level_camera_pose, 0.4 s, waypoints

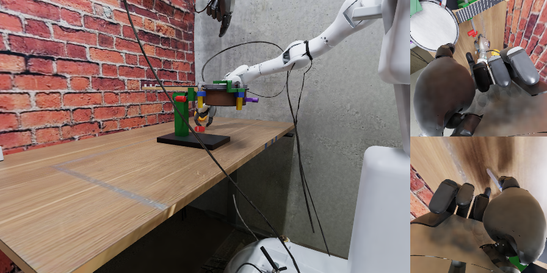R -9 213 1240, 2 94 35, 100 0 -6, 26, tips -64 -145 228, -60 -178 227, -30 -140 134, -6 -137 139, 10 -146 127. L 58 -189 923, -31 95 -2, -3 1 100, 29, tips -59 152 218, -58 190 219, -28 153 120, -7 157 116, 12 161 110. Camera 242, 0 22 98, 100 0 0
R498553560502594535600500494026t500500500i500500500m500500500r500500500l500500500 L515453481469595498497501600029t500500500i500500500m500500500r500500500l500500500

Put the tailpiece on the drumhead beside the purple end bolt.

R498558561502593536600500494028 L515453481469595498497501600027
